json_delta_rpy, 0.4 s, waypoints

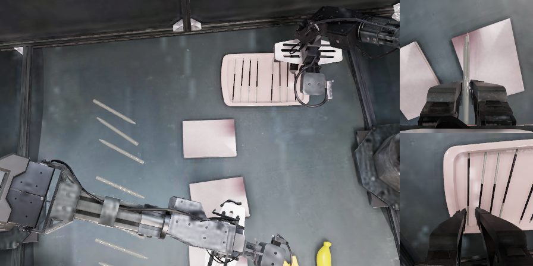R 262 -263 43, 1 1 -100, 13 99 1, 9. L -141 -20 61, 1 0 -100, -93 36 -1, 7. Camera -184 14 937, 32 -2 -95, -10 -100 -1

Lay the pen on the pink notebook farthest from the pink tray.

{"right": {"position": {"x": -2.2, "y": -1.8, "z": -2.0}, "rotation": {"roll": -0.2, "pitch": 0.3, "yaw": -0.2}, "grip": 0.14}, "left": {"position": {"x": -12.3, "y": -2.8, "z": -18.0}, "rotation": {"roll": -0.4, "pitch": 0.6, "yaw": 17.4}, "grip": 0.00}}
